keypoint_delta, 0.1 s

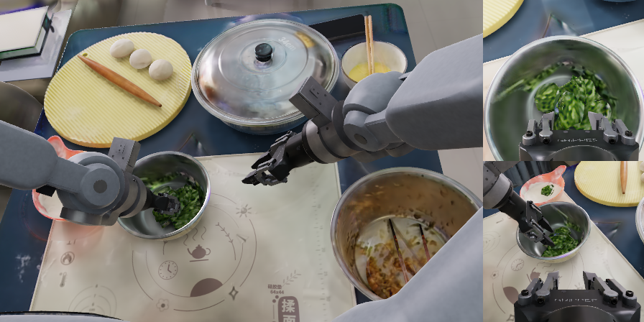R -71 674 430, -65 73 20, 44 15 88, 34. L -261 807 450, 12 92 38, 96 0 -30, 51. Camera 856, -11 82 56, 99 13 0

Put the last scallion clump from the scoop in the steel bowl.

R500500500498499496502501504 L500500500505500498496500501
